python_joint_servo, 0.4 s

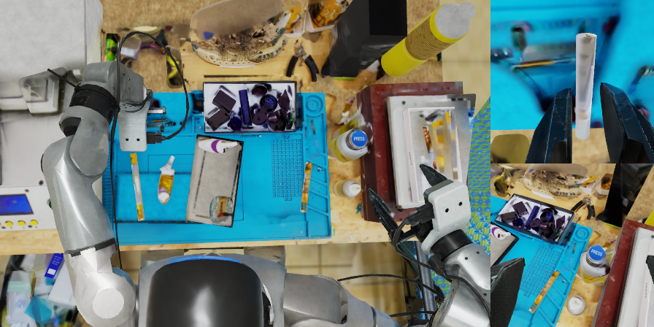R joints 36 -63 -98 -34 66 83 58, 164 -278 269, 75 33 -57, 39 -92 -3, 82. L joints -99 33 -130 48 19 -60 -22, 319 138 14, -1 1 -100, 1 100 1, 16. Camera 146 -1 901, 7 -8 -99, -1 -100 8
right.servo_j([0.630, -1.104, -1.706, -0.601, 1.152, 1.454, 1.008])
right.gripper.move(0.082)
left.servo_j([-1.724, 0.584, -2.265, 0.836, 0.337, -1.043, -0.378])
left.gripper.move(0.016)

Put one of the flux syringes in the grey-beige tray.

left.servo_j([-1.721, 0.579, -2.264, 0.853, 0.343, -1.055, -0.373])
left.gripper.move(0.001)
